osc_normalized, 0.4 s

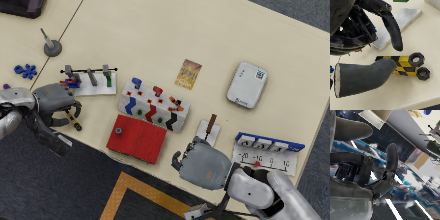R 325 33 241, 59 35 -73, -48 88 4, 24, tips -46 149 34, -12 174 84, -19 121 31, -40 123 35, -59 115 34. L 302 371 45, -8 -16 -98, -90 44 0, 18, tips 45 -121 83, 40 -147 118, 16 -111 61, -1 -116 67, -23 -112 66. Camera 140 -5 1228, 25 13 -96, 47 -88 0

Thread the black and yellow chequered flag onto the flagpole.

[0.000, 0.000, 0.000, 0.000, 0.000, 0.000, 0.14, 0.000, 0.000, 0.000, 0.000, 0.000, 0.000, 0.000, 0.000, 0.000, 0.000, 0.000, 0.000, 0.000, 0.000, 0.000, 0.004, -0.017, -0.078, 0.005, 0.001, -0.003, 0.74, 0.000, 0.000, 0.000, -0.001, 0.017, -0.006, 0.000, 0.000, 0.000, 0.000, 0.000, 0.000, 0.000, 0.000, 0.000]
